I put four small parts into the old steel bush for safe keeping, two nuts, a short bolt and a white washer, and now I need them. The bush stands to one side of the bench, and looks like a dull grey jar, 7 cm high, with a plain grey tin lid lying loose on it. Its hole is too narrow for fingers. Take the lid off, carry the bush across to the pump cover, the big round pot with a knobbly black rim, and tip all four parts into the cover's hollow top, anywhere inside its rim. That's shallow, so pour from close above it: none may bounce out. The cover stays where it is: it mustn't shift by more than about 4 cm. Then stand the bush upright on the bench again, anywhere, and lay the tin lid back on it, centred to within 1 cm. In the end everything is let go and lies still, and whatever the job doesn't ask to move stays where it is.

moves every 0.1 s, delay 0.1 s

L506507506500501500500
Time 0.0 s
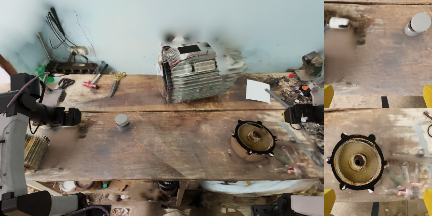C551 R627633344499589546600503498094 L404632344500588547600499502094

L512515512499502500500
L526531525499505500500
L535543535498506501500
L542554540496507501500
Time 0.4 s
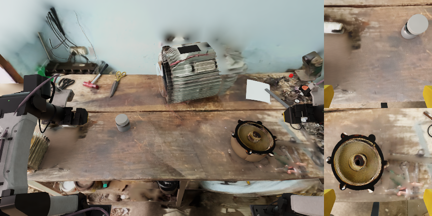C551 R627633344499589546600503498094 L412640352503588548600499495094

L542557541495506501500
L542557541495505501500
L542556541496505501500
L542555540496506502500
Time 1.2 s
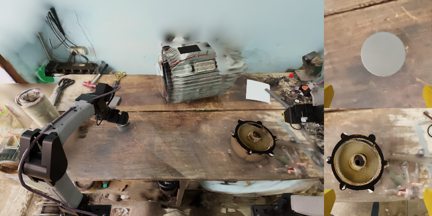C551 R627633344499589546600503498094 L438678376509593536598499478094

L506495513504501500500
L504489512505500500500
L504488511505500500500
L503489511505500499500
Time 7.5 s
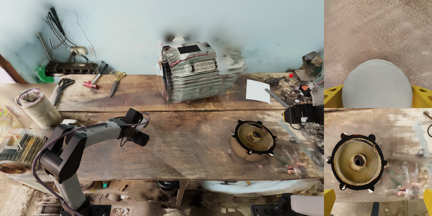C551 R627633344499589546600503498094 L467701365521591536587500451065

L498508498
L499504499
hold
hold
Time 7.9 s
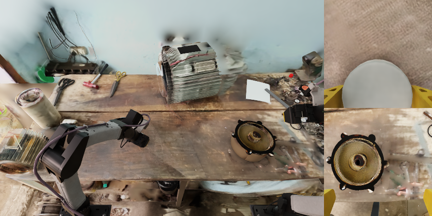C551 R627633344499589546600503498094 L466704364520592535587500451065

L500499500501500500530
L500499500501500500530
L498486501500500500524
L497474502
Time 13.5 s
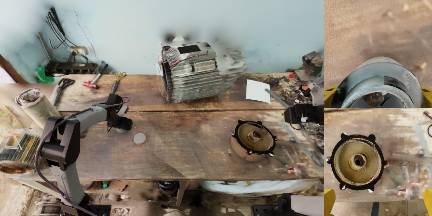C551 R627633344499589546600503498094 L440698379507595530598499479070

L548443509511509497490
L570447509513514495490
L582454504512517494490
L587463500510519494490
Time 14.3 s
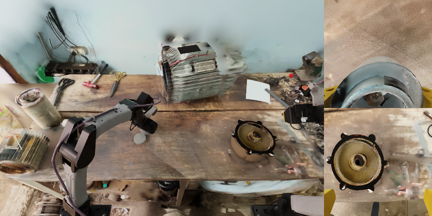C551 R627633344499589546600503498094 L479691374516594529586501449070

L588475495507520494490
L580481496507518493490
L572488495506516493490
L552497497505511494490
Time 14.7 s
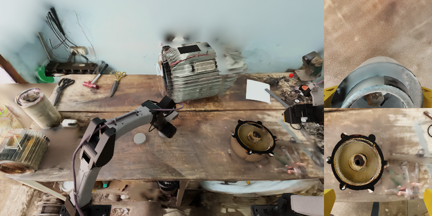C551 R627633344499589546600503498094 L503693371522594526575501434070

L538502500505507494490
L525500504505504493490
L519499506505503493490
L512500501503502496490
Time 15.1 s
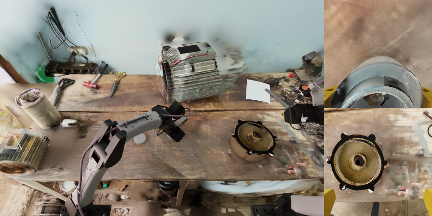C551 R627633344499589546600503498094 L513698370526593527571501430070

L509502498501502497490
L507502497
L507501497
L507502497
L507502497
L507501497
L507501497
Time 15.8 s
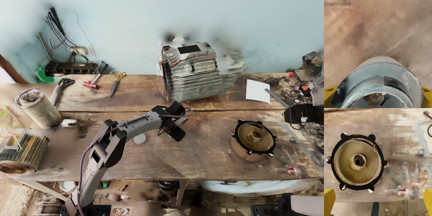C551 R627633344499589546600503498094 L514698371527592528571501430070

L505502497
L504502497
L503502496
L502502496
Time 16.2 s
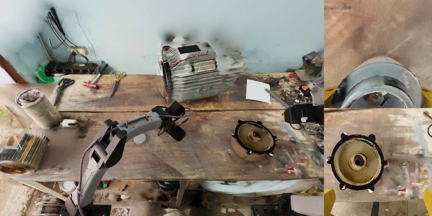C551 R627633344499589546600503498094 L514698371528591529571500430070

L502502496
L502502496
L502501496
L502502496
L502502496
L502501496
L502502496
R491504502502498501500 L502501496499502500525
R481507503504496502500 L502500496499502500525
R459515505509492504500 L497487492499502500520
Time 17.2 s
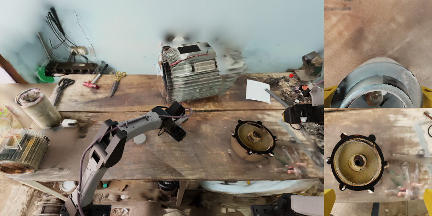C551 R627634345498589546600503499094 L514698371529591529571500429083

R441518505514489506500 L492474488
R429522503516488508500 L477458483500500501500
R427525503515489509500 L468439482502498499500
R428528504514490509500 L451442487504494497500
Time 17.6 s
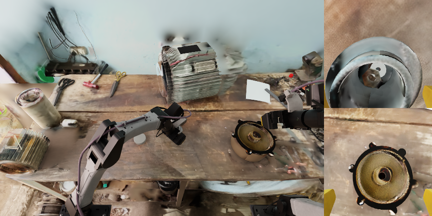C551 R602642349481577561598508521094 L509695365525593525571500429093

R431530504513491508500 L438458491504490496500
R433531504513492507500 L422485496502486498500
R435530505514492507500 L416502497500484500500
R436531506514492507500 L420510495500484501500
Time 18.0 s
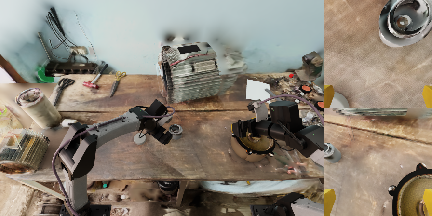C551 R578650352464563569592511538094 L490687362526592531577500436093

R436534508513492505500 L426511494501485500500
R439543507511491503500 L445505496502488499500
R442548506512490503500 L459500498502491499500
R450558505513489502500 L479494500502496499500
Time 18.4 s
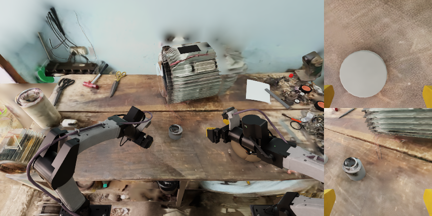C551 R551661356446540573583512555094 L467695359520592533586500449093

R455567503513488501500 L489491501
R461576500512487499500 L496489502
R461577498512486498500 L497489502
R469562495508487497500 L497489502
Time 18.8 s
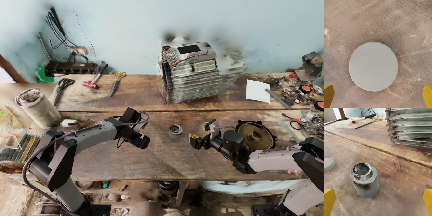C551 R536680359434521573575507566094 L465695359519592534587500451093

R476547494506489496500 L497489502
R483516497505493499500 L497491502
R487500500505496500500 L498495501
R490492501504497501500 L499498500
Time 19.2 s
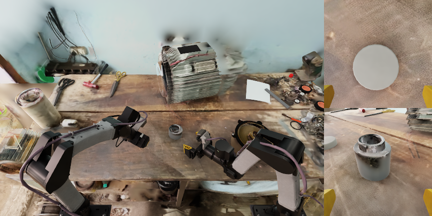C551 R532694357430523568570502571094 L464693360520591536587500451093

R491492502503498502500
R492493501503498502500
R493493502503499502500 L500498501
R494496501 L501498501
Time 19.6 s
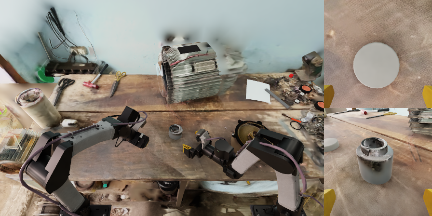C551 R531693358429521568569502572094 L464693359520592535587500451093

R497499500 L501498501
L501498501
L501498501
L501498501
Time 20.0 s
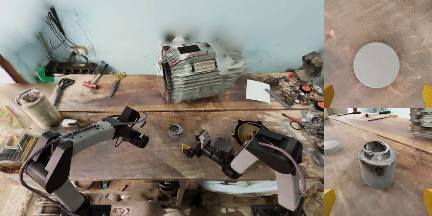C551 R530692358429519567569501573094 L464693359520592535587500451093

L501498501
L501499501
hold
R493503506
R485505513
R473509523
R466514530
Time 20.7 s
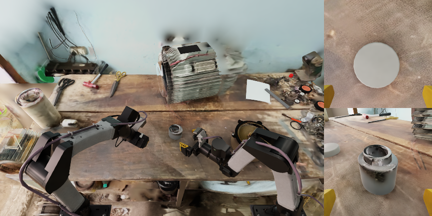C551 R526692361428518567568501573094 L464693359520592535587500451093

R466514531
R469512529
R479508522
R486505515
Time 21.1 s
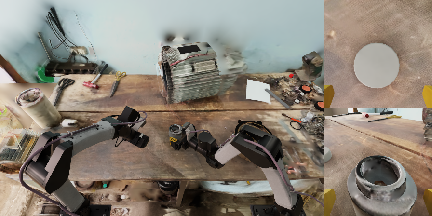C551 R514696371428518567568501573094 L464692359520591535587500451093

R494505507
R498505504
R500505502
R501506501
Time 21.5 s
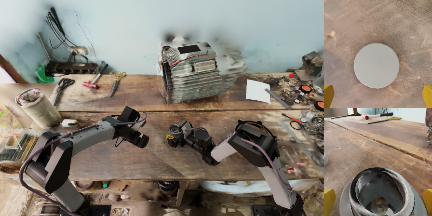C551 R511696373428517567568501573094 L464692359520591535587500451093

R501505501
R501505501
R501504501
R501502501
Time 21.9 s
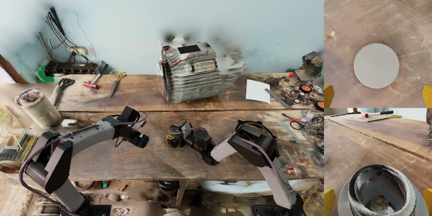C551 R511697373428519567568501573094 L464692359520591535587500451093

hold
hold
hold
R501500501500500500460
R501500500500500500460
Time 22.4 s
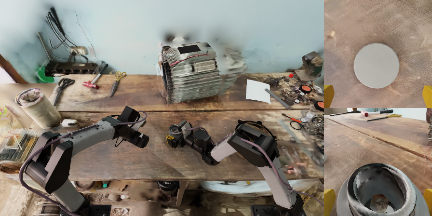C551 R511698374428519567568501573084 L464692359520591535587500451093

R501500500500500500460
R500500500500499500460
R500500500500499500460
R500500499500499500460
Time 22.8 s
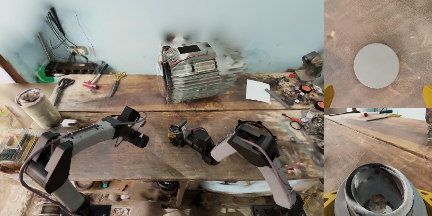C551 R511698374428519567569501573067 L464692359520591535587500451093

R502493500
R503486500
R509469499499499499490
R514453498499498498490
R532441496500495493490
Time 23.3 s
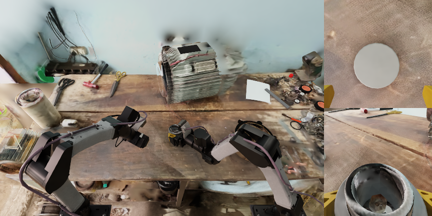C551 R512697373429525566568501573067 L464692359520591535587500451093

R548430499503492491490
R562420502506489488490
R567413505509486487490
R565407502511482487490
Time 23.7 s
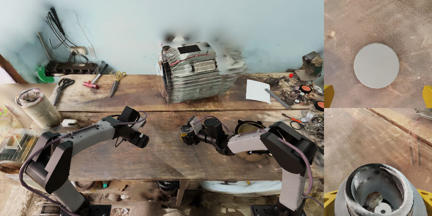C551 R535692371436555554563497577067 L464692359520591535587500451093

R561407500513478487490
R555406502515476487490
R554404508517475487490
R557412509518474487490
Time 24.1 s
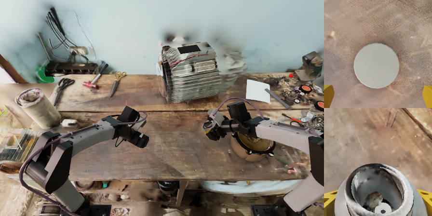C551 R558683368444574538551495586067 L464692359520591535587500451093

R560424510519473486490
R565442509518473484490
R567457507516473482490
R570470508513474480490
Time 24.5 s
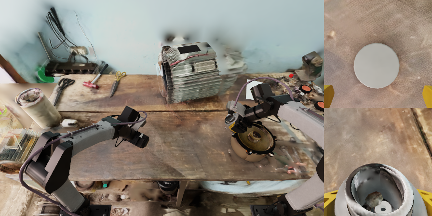C551 R586668368456586525529487595067 L464692359520591535587500451093

R573482509510475477490
R574490509509476476490
R574493508508477476490
R557491507508481481490
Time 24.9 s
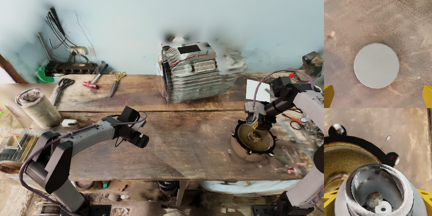C551 R608669368471594517509485599067 L464692359520591535587500451093

R542490506507484485490
R521487505507489491490
R508484505507492496490
R503483505507496499490
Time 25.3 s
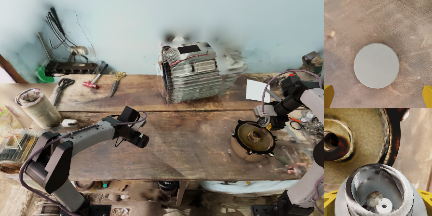C551 R621671369483597514493484598067 L464692359520591535587500451093

R502483505507498500490
R501483505506499500490
R501483504506500500490
R501484504506500500490
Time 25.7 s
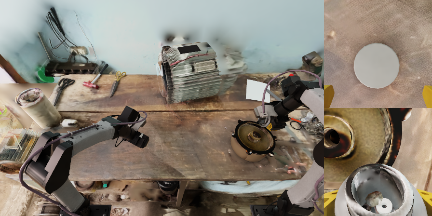C551 R621671369483597515490483598067 L464692359520591535587500451093

R501487502505500501490
R500488501504500501490
R499489501504500501490
R497490501503500501490
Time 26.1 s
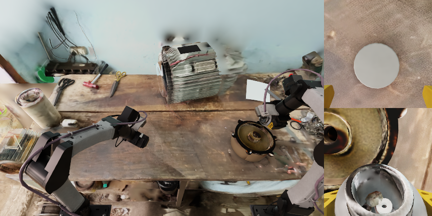C551 R622669369483597516490482598067 L464692359520591535587500451093

R498493500
R498497500
hold
hold
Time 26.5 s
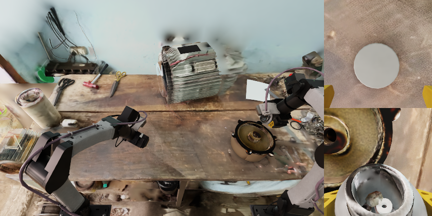C551 R621667370483597519490479597067 L464692359520591535587500451093

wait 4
R499507499501500494490
R498512499502500488490
R499520496503501477490
R498528492502501470490
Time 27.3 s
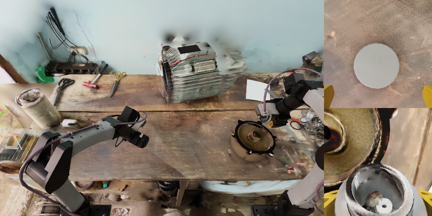C551 R621667371488597523488475596067 L464692359520591535587500451093

R502524491502503465490
R508516492502505461490
R514506494504507460490
R517500497507507460490
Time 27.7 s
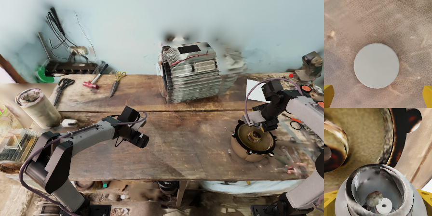C551 R615674369518595527475478594067 L464692359520591535587500451093

R518497497508507461490
R518496497508507462490
R517493497508506462490
R517491498508506462490
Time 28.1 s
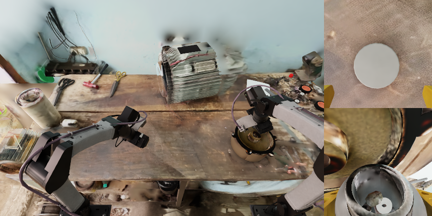C551 R614673369541585533470479593067 L464692359520591535587500451093

R516488498508506461490 L501506503
R516487499507506459490 L502511505
R515486498506506458490 L503523509
R512480500507505458490 L503535510497499502500
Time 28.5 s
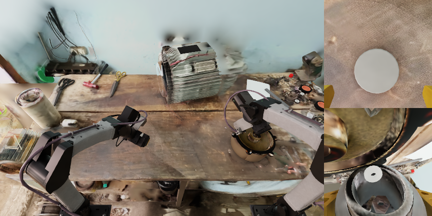C551 R613670367561570537466482592067 L465692361522590538587500451093

R510475504510504462490 L501535507496499502500
R508472509512502466490 L499529504497499502500
R508475512512501473490 L498517502
R508481511510500478490 L496512499498499502500
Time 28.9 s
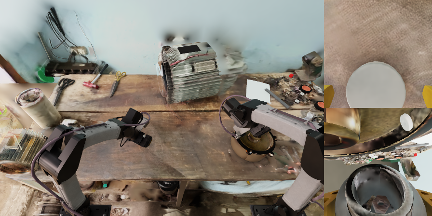C551 R614667365576554536465488593067 L467700365521590537587500451093

R507485510507500481490 L495511496497499502500
R506488509505499482490 L495511497497499502500
R505489508505499483490 L495511497497499502500
R505490508504499484490 L495511497497499502500
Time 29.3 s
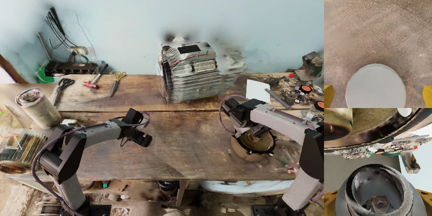C551 R614665366579549536466487593067 L467701365521590537587500451093

R504490507504499485490 L496509497497499502500
R505487506505499487490 L496505497
R505485505505499489490 L497503498
R505485504505499491490 L498502499
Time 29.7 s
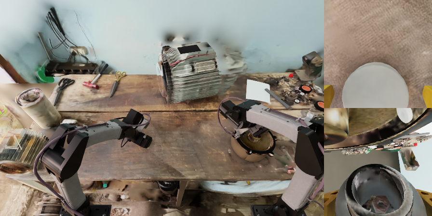C551 R614666367582544537465488593067 L467703365520591536587500451093

R504488503503499493490 L498502499
R503491502502499495490
R502494501501499497490
R501497501
